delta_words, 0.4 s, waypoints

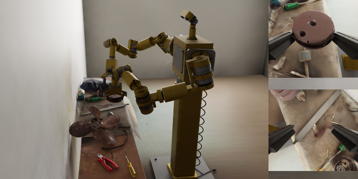R -190 734 2056, -6 87 -49, -95 11 30, 90. L -139 747 1844, -8 71 70, 99 1 10, 90. Camera 886, 0 34 94, 100 0 0

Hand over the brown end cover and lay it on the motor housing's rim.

R right 43 down 1 near 134 tipnear 15 ccw 22 tipleft 8 open 1 L right 0 close 41
